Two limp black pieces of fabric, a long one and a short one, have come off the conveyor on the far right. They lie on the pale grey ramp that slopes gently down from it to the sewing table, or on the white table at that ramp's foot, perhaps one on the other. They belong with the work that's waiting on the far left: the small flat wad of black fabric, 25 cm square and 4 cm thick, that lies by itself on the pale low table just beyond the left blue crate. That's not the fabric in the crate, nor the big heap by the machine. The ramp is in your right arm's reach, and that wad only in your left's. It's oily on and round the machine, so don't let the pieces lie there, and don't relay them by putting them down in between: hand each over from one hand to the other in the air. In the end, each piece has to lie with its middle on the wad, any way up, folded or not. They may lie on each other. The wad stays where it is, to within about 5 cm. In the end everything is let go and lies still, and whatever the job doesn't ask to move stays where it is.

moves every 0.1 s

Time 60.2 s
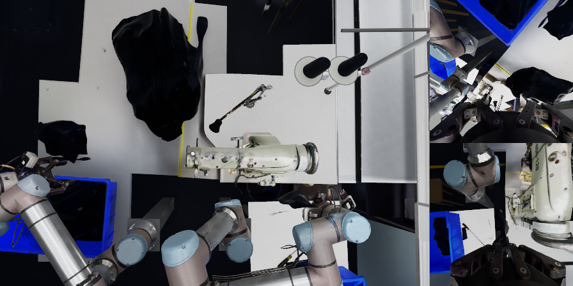C588 R601763199501600500505500600009 L372763233565574516448528581079

R434458490500496501492 L550460484505510500500
R426453491500496501492 L555455483505510500500
R441462493 L544464486504508500500
R437460494 L546461486505509500500
R434459494 L548459485505509500500
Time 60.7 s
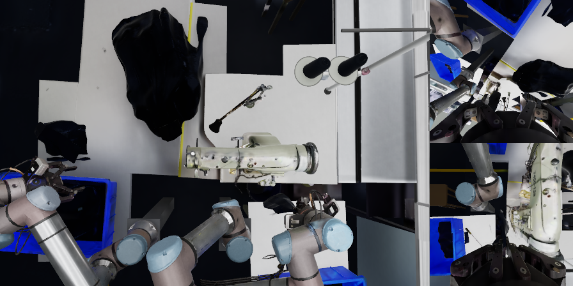C588 R582751197499600500501500600009 L386751227566574513456524586079

R426454495 L554454484506510500500
R441463496 L544463487505508500500
R437460497 L547461486505509500500
R434458497 L549459485505509500500
R426454498 L554455483506510500500
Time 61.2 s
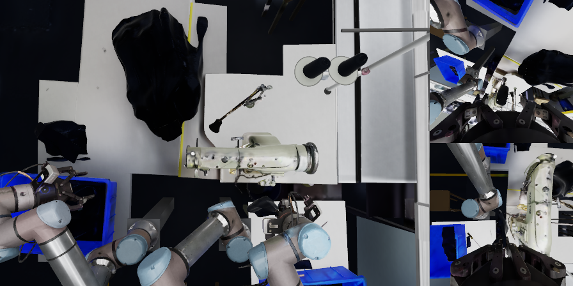C588 R561738197499600500501500600009 L402738222568573511465519592079

R440463498 L543463486505508500500
R437460499 L546461485505509500500
R434458499 L548459485505509500500
R426454501 L554454483505510500500
R420450502 L559450482506511499500
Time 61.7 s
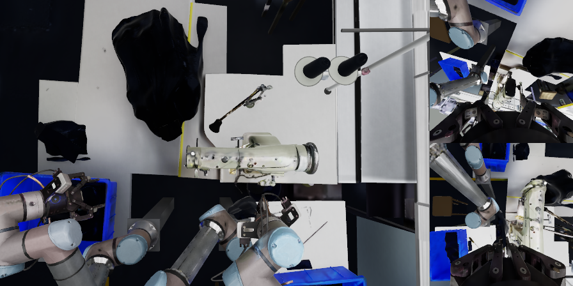C588 R540725198499600500501500600009 L416726217569572508474514596079

R437461501 L546461485505509499500
R435460501 L548460485505509499500
R433458502 L549459484505510500500
R426454504 L555454483506510500500
R420450505 L559450482506511500500
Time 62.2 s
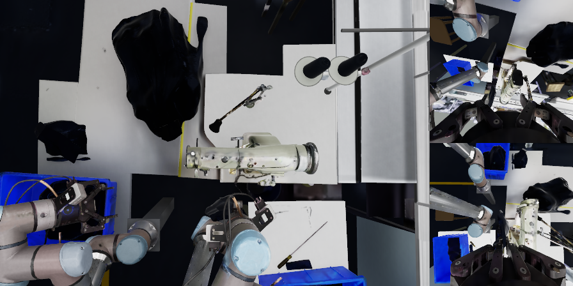C588 R520712200499600500501500600009 L432713212570571505484509598079

R437461504 L546460485505509500500
R435460505 L547459485505509500500
R433459505 L549458484505509500500
R433458506 L549458484505509500500
R433459506 L549459484505509499500
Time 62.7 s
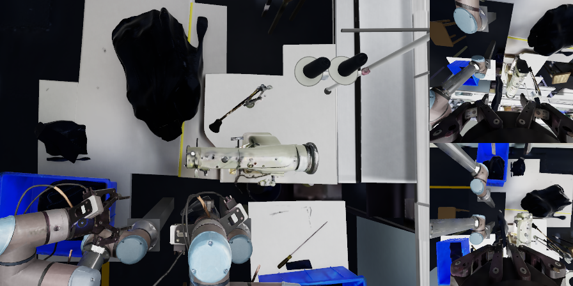C588 R502701203499600500501500600009 L445702207570571502493505600079

R442465505 L542464487505508499500
R452471503 L535470489504507499500
R467480502 L524479492503505500500
R479487501 L515487495502503500500
R489493500 L508492497
